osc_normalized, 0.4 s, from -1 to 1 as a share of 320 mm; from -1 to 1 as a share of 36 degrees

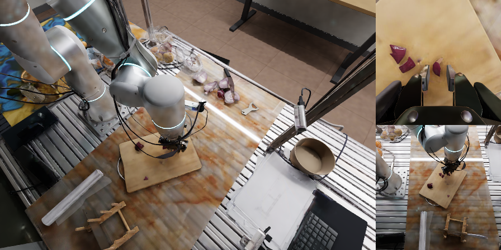R 437 76 38, 1 0 -100, 90 43 1, 28. Camera 658 -83 790, -31 34 -89, 75 67 0

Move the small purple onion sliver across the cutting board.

[0.000, 0.001, -0.015, 0.000, 0.000, 0.000, 0.43]
